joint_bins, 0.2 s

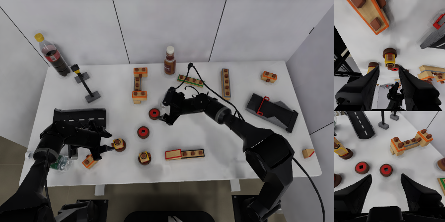R joints 30 110 -76 49 33 -75, 376 17 77, 25 65 -71, 93 -38 -2, 75. L joints 8 76 -45 -33 62 -83, 239 230 85, 13 -47 -87, 97 25 1, 46. Camera 2 13 852, 43 -1 -90, -2 -100 0

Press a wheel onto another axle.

130 133 127 132 126 123 189 128 128 128 128 128 128 121
